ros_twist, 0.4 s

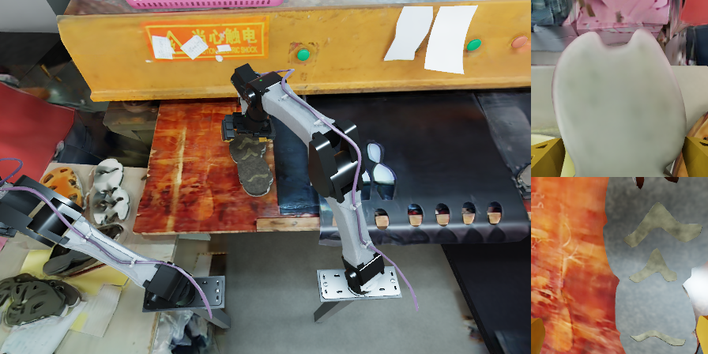R 407 54 261, 15 31 -94, 17 -94 -29, 93. L 249 778 132, 12 60 -79, 99 -14 5, 72. Camera -154 4 970, 51 -1 -86, -5 -100 -2

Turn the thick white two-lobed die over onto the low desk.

right_twist: {linear: {x: 0.003, y: 0.002, z: -0.034}, angular: {x: -0.19, y: 0.02, z: 0.05}}
right_gripper: {position: 0.093}
left_twist: {linear: {x: 0.003, y: 0.021, z: -0.085}, angular: {x: -0.01, y: 0.00, z: 0.00}}
left_gripper: {position: 0.030}
